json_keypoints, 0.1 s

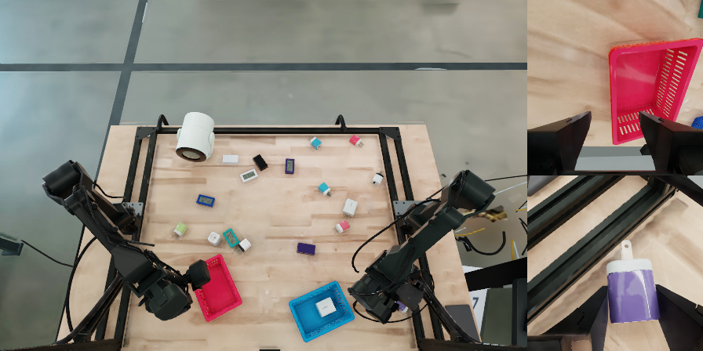R -240 -378 38, -43 -47 -77, -73 68 -1, 29. L -210 222 84, -10 -36 -93, 42 -86 29, 53. Camera -292 21 1027, 43 0 -91, 0 -100 0
{"right": {"points": [-187.6, -321.5, 129.8, -221.8, -395.1, 38.1, -257.5, -361.8, 37.7]}, "left": {"points": [-197.7, 266.1, 195.2, -194.8, 191.2, 94.7, -225.5, 253.7, 73.6]}}

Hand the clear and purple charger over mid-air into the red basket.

{"right": {"points": [-188.0, -321.0, 143.4, -232.2, -385.0, 51.5, -246.9, -371.3, 51.2]}, "left": {"points": [-197.6, 266.1, 195.2, -194.6, 190.9, 94.8, -225.7, 254.1, 73.5]}}
